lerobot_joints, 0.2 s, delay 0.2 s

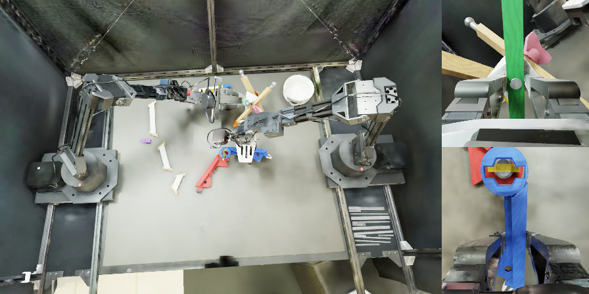R joints -8 15 21 -2 53 1, 53 -97 41, 0 2 -100, 99 -11 0, 23. L joints 36 38 11 56 -60 5, 223 -96 116, -17 -98 -5, -79 16 -60, 20. Camera -283 1 1022, 34 -1 -94, -5 -100 -1
{"right_j1.pos": -8.2, "right_j2.pos": 14.8, "right_j3.pos": 21.4, "right_j4.pos": -2.2, "right_j5.pos": 53.1, "right_j6.pos": 0.6, "right_grip.pos": 35, "left_j1.pos": 35.9, "left_j2.pos": 37.7, "left_j3.pos": 11.1, "left_j4.pos": 56.0, "left_j5.pos": -59.7, "left_j6.pos": 4.7, "left_grip.pos": 30}

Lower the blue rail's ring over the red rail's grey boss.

{"right_j1.pos": -8.2, "right_j2.pos": 15.0, "right_j3.pos": 21.4, "right_j4.pos": -2.2, "right_j5.pos": 53.1, "right_j6.pos": 0.5, "right_grip.pos": 0, "left_j1.pos": 35.6, "left_j2.pos": 38.4, "left_j3.pos": 10.6, "left_j4.pos": 55.1, "left_j5.pos": -60.5, "left_j6.pos": 5.9, "left_grip.pos": 0}
